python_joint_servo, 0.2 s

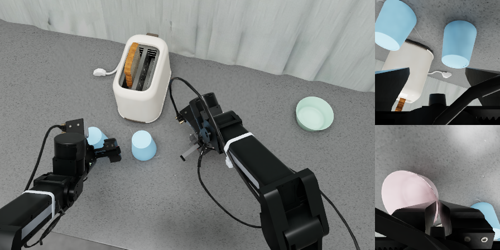R joints 28 124 89 -37 3 -15, 423 -37 105, 27 11 -96, -67 74 -10, 4. L joints 0 89 33 11 2 -17, 371 246 130, 68 -3 -73, -19 96 -22, 83. Camera 64 -4 991, 41 2 -91, 9 -100 2
right.servo_j([0.488, 2.156, 1.557, -0.640, 0.049, -0.269])
right.gripper.move(0.004)
left.servo_j([-0.008, 1.555, 0.584, 0.187, 0.030, -0.302])
left.gripper.move(0.083)

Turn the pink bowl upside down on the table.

right.servo_j([0.446, 2.013, 1.363, -0.450, -0.125, -0.279])
right.gripper.move(0.000)
left.servo_j([-0.029, 1.509, 0.598, 0.119, 0.156, -0.458])
